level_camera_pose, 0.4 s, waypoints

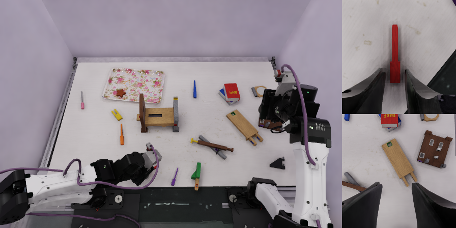R 341 660 435, -1 60 80, 100 0 1, 42. L -100 930 292, 53 75 39, 60 0 -80, 30. Camera 952, 0 85 53, 100 0 0
R585665359499560580600500501042 L475733323553575539560500420030

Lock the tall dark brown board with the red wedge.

R585665359499560580600500502042 L475732323553575539559500419025
